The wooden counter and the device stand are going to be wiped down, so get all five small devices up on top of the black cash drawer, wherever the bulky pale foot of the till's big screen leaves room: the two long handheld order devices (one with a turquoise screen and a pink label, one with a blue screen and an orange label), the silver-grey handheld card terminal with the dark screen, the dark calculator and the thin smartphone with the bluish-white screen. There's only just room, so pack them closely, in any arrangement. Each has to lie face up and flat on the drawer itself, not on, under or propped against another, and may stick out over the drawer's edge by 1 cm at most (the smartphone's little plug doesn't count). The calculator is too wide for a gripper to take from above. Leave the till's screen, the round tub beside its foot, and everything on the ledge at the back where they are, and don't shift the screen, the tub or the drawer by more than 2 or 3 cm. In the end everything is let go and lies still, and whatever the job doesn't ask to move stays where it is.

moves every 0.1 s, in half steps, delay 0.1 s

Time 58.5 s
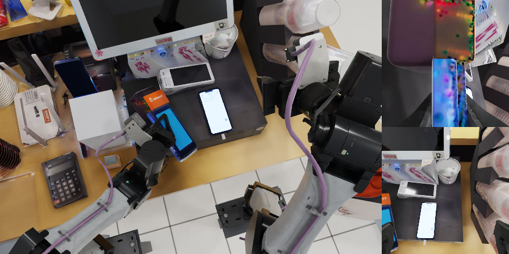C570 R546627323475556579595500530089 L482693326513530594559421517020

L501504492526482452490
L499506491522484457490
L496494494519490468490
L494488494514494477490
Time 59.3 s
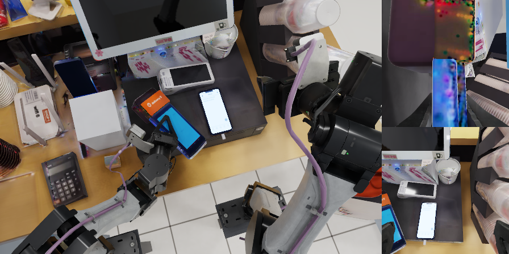C570 R546627323475556579595500530089 L483694326509514599537408510020

L496510492
L497508495
L501504496
hold
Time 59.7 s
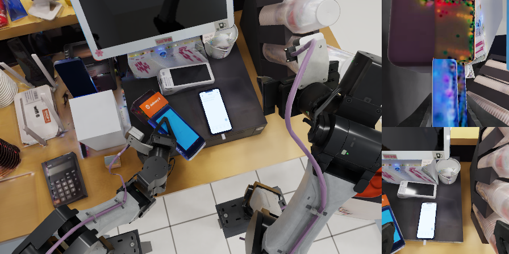C570 R546627323475556579595500530089 L482695325508514599536407510020

hold
hold
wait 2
L499512502
L499522502
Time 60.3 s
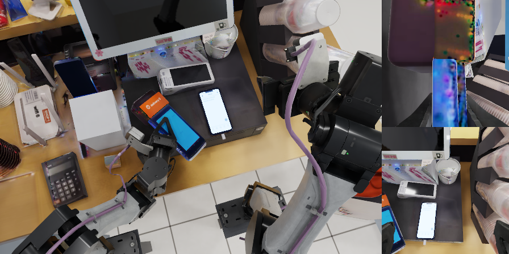C570 R546627323475556579595500530089 L483695325509513599535407510020

L499530504
L497528503
L496516505
L499508504504502495490
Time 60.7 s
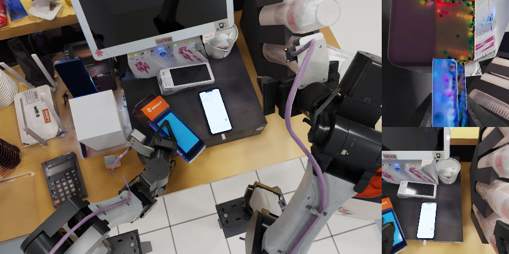C570 R546627323475556579595500530089 L483701325508516598538408512020

L501502503506502496490
L501504503504502495490
L501502503
hold
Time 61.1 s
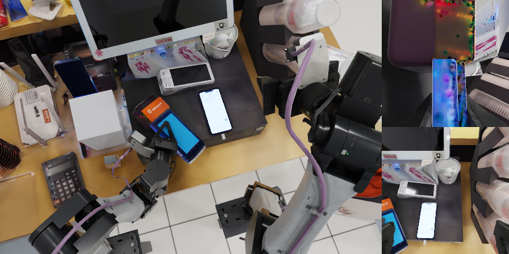C570 R546627323475556579595500530089 L483703325509515599536407510020

L501500503500502500509
L501502503
L499504502500502500514
L499506502500502500506
